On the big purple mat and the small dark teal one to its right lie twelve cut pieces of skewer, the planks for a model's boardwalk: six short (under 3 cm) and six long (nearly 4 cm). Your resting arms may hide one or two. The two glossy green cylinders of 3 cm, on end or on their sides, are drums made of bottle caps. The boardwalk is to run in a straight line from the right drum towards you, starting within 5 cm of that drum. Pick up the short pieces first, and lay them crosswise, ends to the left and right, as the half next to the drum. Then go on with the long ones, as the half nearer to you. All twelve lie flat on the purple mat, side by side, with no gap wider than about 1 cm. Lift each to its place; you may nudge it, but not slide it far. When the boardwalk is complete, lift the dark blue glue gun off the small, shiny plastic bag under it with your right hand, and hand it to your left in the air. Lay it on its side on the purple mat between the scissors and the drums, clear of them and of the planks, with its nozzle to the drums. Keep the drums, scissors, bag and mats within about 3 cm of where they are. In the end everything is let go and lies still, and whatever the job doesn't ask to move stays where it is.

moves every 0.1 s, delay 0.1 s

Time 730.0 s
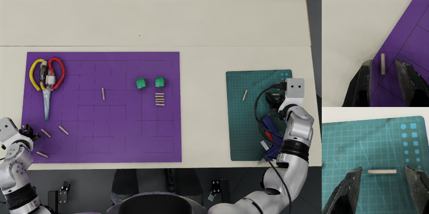C580 R595714298500576565600499501049e573663235 L399712276461577550579501561027e428678210

hold
hold
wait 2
L501503501500500500491
L502507501500500500491
L502509501500500500495
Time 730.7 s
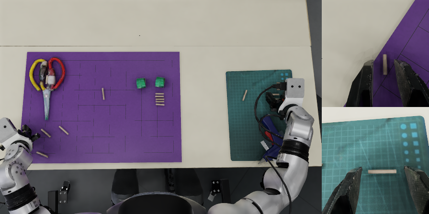C580 R595714298500576565600499501049e573663235 L398712276460577550579501561021e428678209

L502510500
L501508499
L501506499
L502505499
L502504499
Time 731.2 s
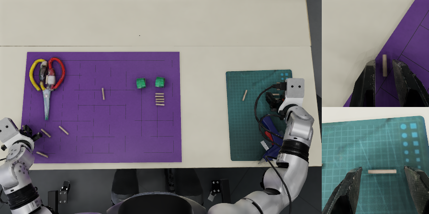C580 R595714298500576565600499501049e573663235 L398714276460576551579501561018e429678209

L502504499
L501503499
L501503499500500499482
L501502499500500499482
L500501500500500500494
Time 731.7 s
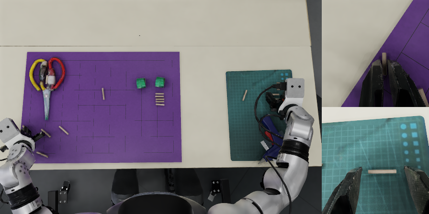C580 R595714298500576565600499501049e573663235 L399714276460577550579501561005e429678209

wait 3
L501498500
L501496500
L501492500
L501488501
L507484504501504500497
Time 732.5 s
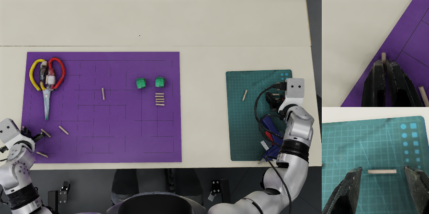C580 R595714298500576565600499501049e573663235 L399714275461578549579501561004e429678209

L513482506501508501497
L524481507501515502497
L532482507500520503497
L538486508500523503497
L541491509499524503497
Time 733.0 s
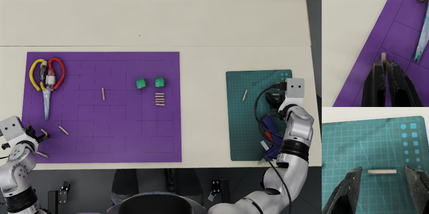C580 R595714298500576565600499501049e573663235 L407708277467577555588504547004e427676208

L541496508499524503497
L540497507499524504497
L539498507500524504497
L538498507501523504497
L539499507501523504497
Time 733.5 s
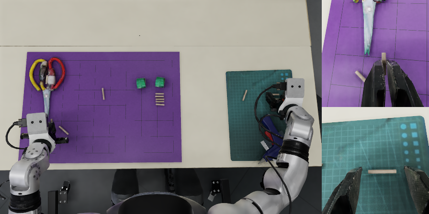C580 R595714298500576565600499501049e573663235 L426706279485577563599509512004e426673207

L539499507501523504497
L539499507501524504497
L539498508502524504497
L539498508502523504497
L539498508503523503497
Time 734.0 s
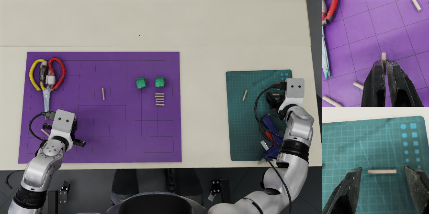C580 R595714298500576565600499501049e573663235 L444707280505576565596514477004e424670210

L539499507503523503497
L538499506502523503497
L539499506502523503497
L538500505502523504497
L538501505503523503497
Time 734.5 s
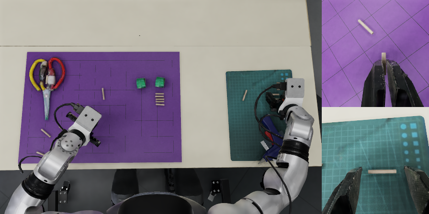C580 R595714298500576565600499501049e573663235 L462706281524574562582519446004e424669218

L537500505503523503497
L537500505503523503497
L536501506503523503497
L537501505503523502497
L536501506504523502497
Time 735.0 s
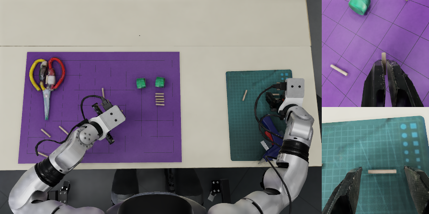C580 R595714298500576565600499501049e573663235 L478706282542573554557525422004e426668228

L536501506504523502497
L536500507504523502497
L534502507504521502497
L529504506504518501497
L523504506504515501497
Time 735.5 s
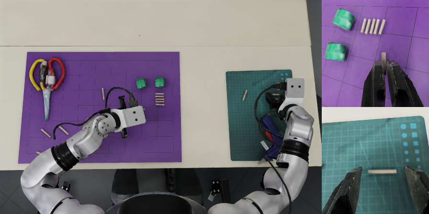C580 R595714298500576565600499501049e573663235 L493707282557572540527529408004e432669238

L514500505503509500497
L511500506503507500497
L511500505503506500497
L513500506504507499497
L511499506503506499497
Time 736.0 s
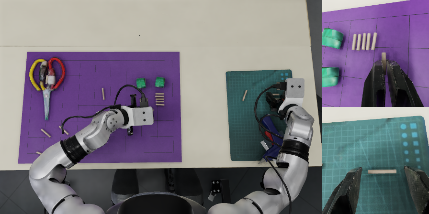C580 R595714298500576565600499501049e573663235 L499711282561572533514531406004e436670242

L510499506503505499497
L510498506503505500497
L510498506503505500497
L509497506503505499497
L506496505503503499497
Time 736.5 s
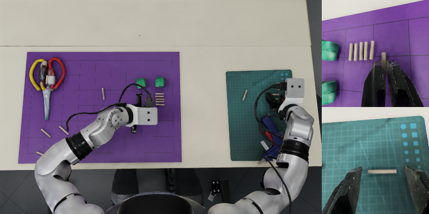C580 R595714298500576565600499501049e573663235 L502713282564571529507532406004e438671243

L504494504503501499497
L504493504
L504493504
L503494504
L503494504
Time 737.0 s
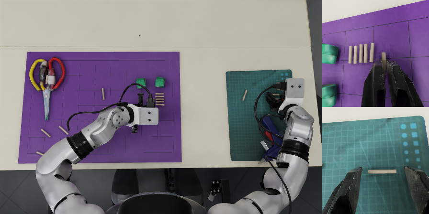C580 R595714298500576565600499501049e573663235 L503713282564571529506533406004e439671244

L502495503
L501497502
L501498501
hold
hold
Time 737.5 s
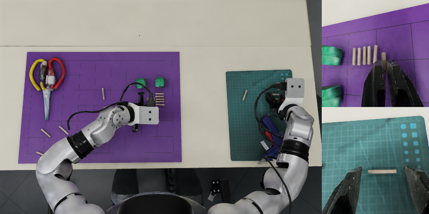C580 R595714298500576565600499501049e573664235 L503712283565570530506534406004e439671244

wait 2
R500504501 L505503502
R500508501 L511506504
R500509501 L508508505
R500508500500501500500 L502510503
R500504501 L499508501
R500502501 L500505499
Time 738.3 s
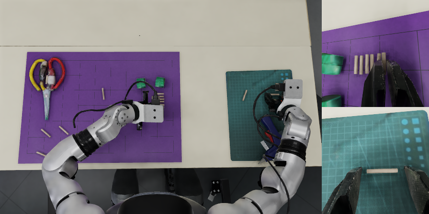C580 R595717298501576565600499500049e572665236 L506713285565570531507535407004e442673246

R499501501 L499504499
R499501501 L499503498
R498501501 L499503498
R498501501 L499503498
L499502499499501500514
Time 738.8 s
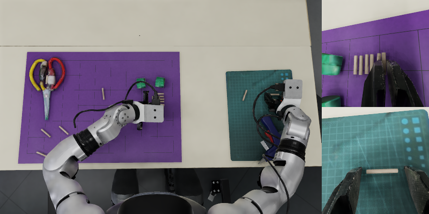C580 R596717298501576565600499500049e572665236 L507714285565570531507535407004e442673246

L499502499499501500506
L499502499
hold
hold
hold
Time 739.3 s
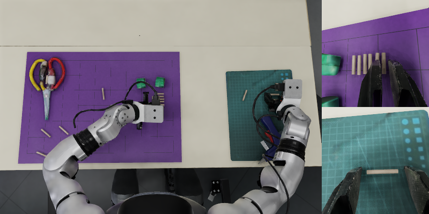C580 R595717298501576566600499500049e572665236 L506714284565570530506534406008e442673246

hold
R500500500500500500475
R500500500500500500475
R500500500500500500486
R500500500500500500488
R500500500500500500488
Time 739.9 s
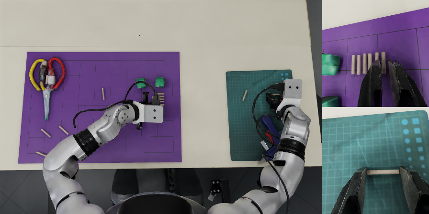C580 R596717298501576566600499500036e572665236 L506714284565570529506534406008e442673246

R500500500500500500488
R500498500 L500498500
R500496500 L500496500
R499492500 L500491500
R501488500 L501488500
R499487501 L497487499499498499540
R495489502503500500490 L492489498499496499540
R489488503504500500490 L482488495497493499528
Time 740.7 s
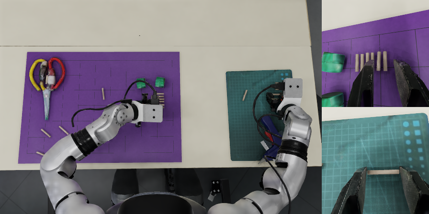C580 R594715298501576565600499501036e573664234 L505711284564571530506534406031e440671245

R484484504506500500490 L474487493496490499509
R479481506507500500490 L467489490495488498500
R475481507508500500490 L466491489495487497500
R483484507506500500490 L478494492496491498500
R478488507507500501490 L478495494497491498500
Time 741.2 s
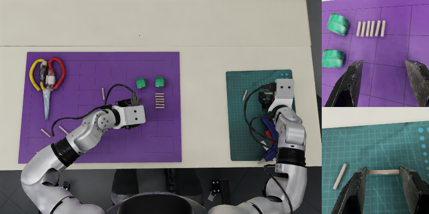C580 R586711298501573569600498501036e575666229 L492708282559573535521528406049e431668239

R473491506508501501490 L471497493496489498500
R477492505508500501490 L474499494497491498500
R474490505508500500490 L478496494497492497500
R470491505509501499490 L473496493497490497500
R472492505508500500490 L475498493497491498500
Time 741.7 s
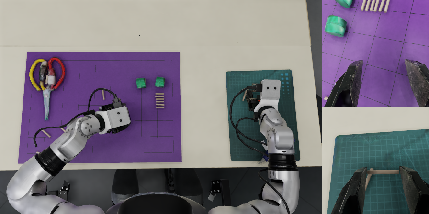C580 R575710299501568574600498501036e573670226 L480707279555574538534522409049e426664231

R472491504508501500490 L479497495498492497500
R469492503508501500490 L477497496498491497500
R468493502507500501490 L475498495498491498500
R468492501507500500490 L476497496498491497500
R464495498506500499490 L476498496498491497500e495493484
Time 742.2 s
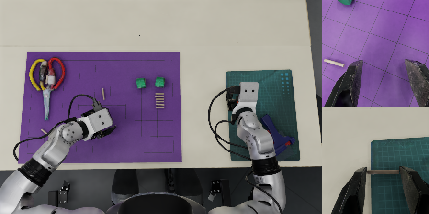C580 R560709300500560580600498501036e569677225 L469707277551575542547517413049e421659223

R464496497505500500490 L476499496498491498500e496494485
R465495495504500499490 L476498497498491498500
R465496494504501499490 L474497497498491498500
R465495493503500499490 L475498496498491498500
R465495492 L475498496498491498500
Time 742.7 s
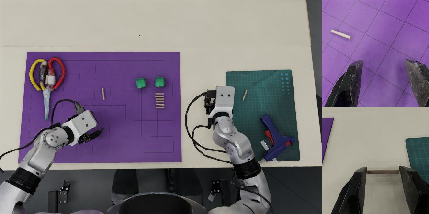C580 R544710298500557582600499501036e563683225 L459707275548576545557512419049e420656218

R463495490 L475498496498491498500
R464496490 L475498497498492498500
R465496489500500499490 L474498496498491497500
R464496488 L472498496498491497500
R464496487499499500490 L473499495498491498500
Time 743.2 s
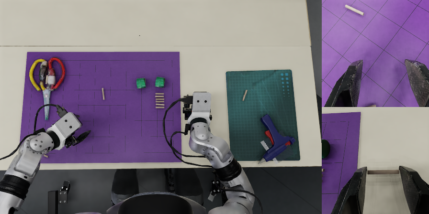C580 R529709294500558582600498501036e554688226 L449706273545576548567507426049e419651214

R464498485499499499490e472510499 L474501497499491498500
R464498484498499499490e470509498 L474504496498491498500
R465498485 L474505496498491498500
R478499489499499499490 L481505496498493499500
R481503491499499499490 L485506496498495499500
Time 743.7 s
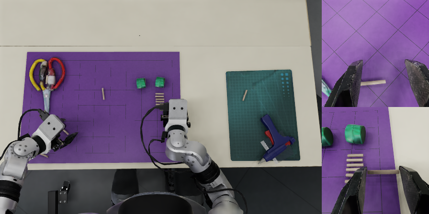C580 R514709288500560580600498502036e542692226 L440707272541576551575503434049e419650212

R482507492 L488507496499496499500
R481507492499500500490 L487507496499496500500
R485506493 L488507495498497501500
R487505493499500501490 L489508494497497501500
R489504493 L491507495498497500500
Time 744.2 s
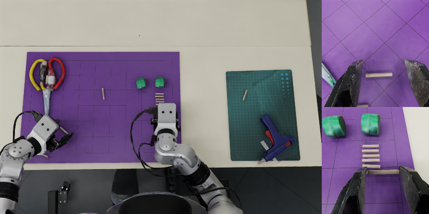C580 R507712286501562579600496502036e538693225 L436709272541575552578501438049e419652212

R489504494 L492506496498497500500
R489504494499499501490 L492505496498498501500
R489503494 L492505496498498501500
R489502494 L492506496498498501500
R492501496 L493504496
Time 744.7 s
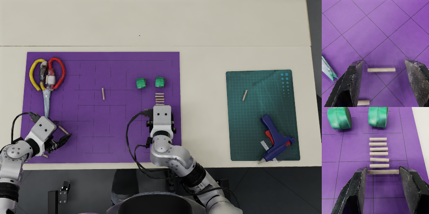C580 R504714284500563578600496503036e536693225 L434710272540575553579500439049e419653211

R494500497 L495503496
R496499497 L495503496
R496499497 L495503496
R495499497 L495503496
R495499497 L497502496
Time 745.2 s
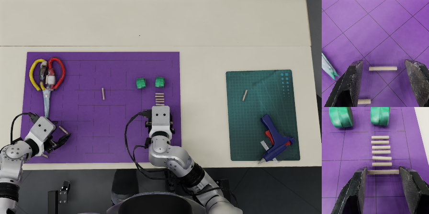C580 R504714284500563578600496502036e536693225 L434711272540575553580500439049e419654211

R496498498 L498501498
R497498499
R498498499
R499500499
R500500500
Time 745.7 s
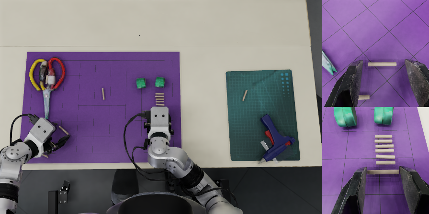C580 R503714283499563578600497503036e535693224 L433711271539576552580500440049e419653211

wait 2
R502503504 L499504501
R504507508 L499508501
R505508509 L499510501
R504508507 L500510498
R502505504 L500507498
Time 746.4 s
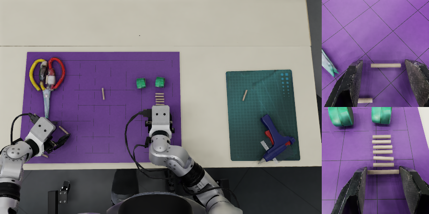C580 R504716285499563578600497503036e536693225 L433713272539576553580501440049e419655211

R502503503 L500505498
R501501502 L501503499
L502502499
L502501499
L502501499
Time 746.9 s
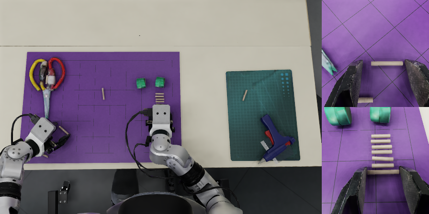C580 R504717286500563578600498503036e536693225 L432714271538576552580501440049e419656212

R501500501500501500514 L501501499500499499475
R501500501500501500508 L501501499500499500475
L501501499500500500486
L501501498499500499488
L500501499499500499488
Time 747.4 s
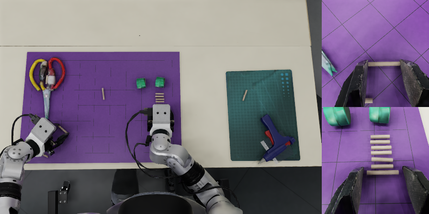C580 R504717286500563578600497502044e536693225 L432714271538576553580501440036e419656211

L500501499500499500488
R500498500 L500499500
R500496500 L500497500
R499491499 L499493499
R498488499 L499488500
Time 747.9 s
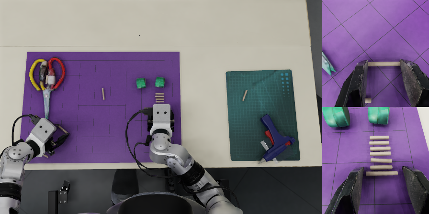C580 R505716286501563578600497501044e536693226 L432714271538577552581500441036e419655211

R504487500499500501481 L505485505501499500490
R510489501498501500481 L511484510502498499490
R520487503498502500490 L522483515503495499490
R527485504497504501500 L528481519503492499490
R520489503498503501500 L522486514502495499490
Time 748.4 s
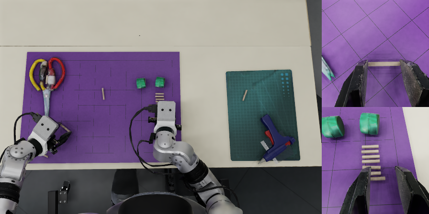C580 R509711287503564577600496499026e537692227 L437709273536576554583500444036e419652212

R522493503498503501500 L524490514502494498490
R530497504498504500500 L527492517503493499490
R538497506497505501500 L534494518503492499490
R539499506497506502500e511499499 L533498514501492499490
R540500506496506502500e511498500 L530500511501492500490
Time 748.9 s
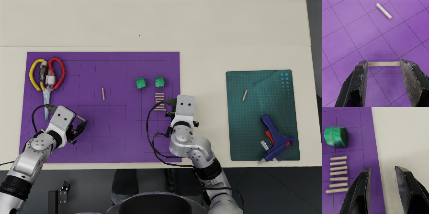C580 R522708289509566574600496491026e542691228 L449705281532573560589500454036e419654214

R541500506496506501500 L529500510501492500490
R542500506496506501500 L528500509501493500490
R540501507497506502500 L527499509502493500490
R540501507497506502500 L526499507502494500490
R540500507497506502500 L526498506502494500490
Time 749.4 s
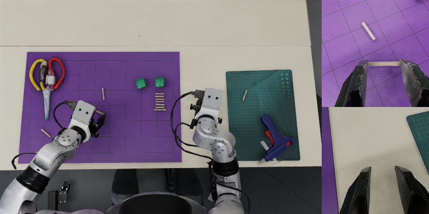C580 R541708292516570570598496481026e549689229 L462706285525572565594499465036e422664220

R540500507497506502500 L525497506502494501490
R540500507497507502500 L526497506502494501490
R541501507497507502500 L526497505503494500490
R541501507497507503500 L526497504503494500490
R537505506497506503500 L527496503503493500490
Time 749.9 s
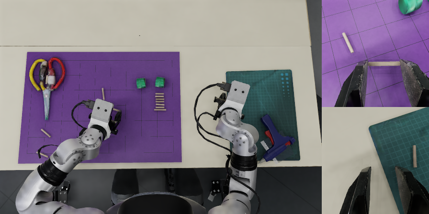C580 R558709295522573565596497472026e556685230 L473706288518571568597499475036e428674226

R533509505498505502500 L529496503503493500490
R530512505498505501500 L531496501503493500490
R528513505499505500500 L532496501504493501490
R518509503499503500500 L535495500504492500490
R511502502 L536496499504490501490e542522508
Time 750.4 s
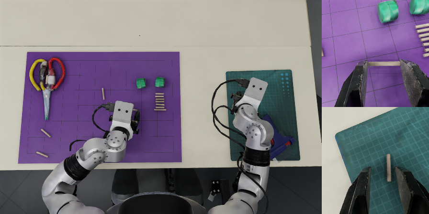C580 R570714297524576560594498465026e561682231 L486706288511569571599499486036e440683231

R506497501 L534498499505490501490e543520504
R505496501 L530499499505491502490
R505496502 L522500499505492503490
R505496502 L520503498504495501490
R503497501 L516503499504496501490
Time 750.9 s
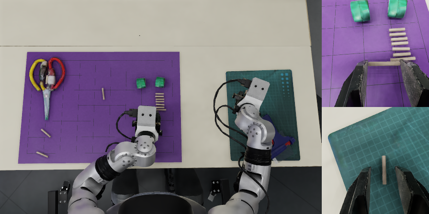C580 R571714297524576560594498465026e562681231 L499707287500567574600500500036e455690232

R502498500 L514503499503497500490
R501498500 L513502499503498500490
L511501499e515505492
L512500499503499499490e516505491
L511499500503499500490
